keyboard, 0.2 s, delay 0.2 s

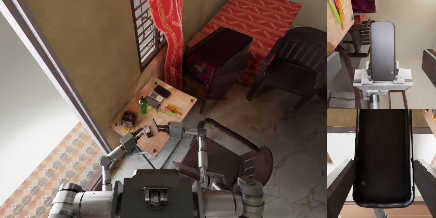R -33 1215 630, -99 1 11, 1 100 0, 45. L -153 1217 603, 72 0 69, 0 -100 0, 66. Camera 1389, 0 84 54, 100 0 0

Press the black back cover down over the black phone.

R> r1 x3 L> d10 f1 w7 x1
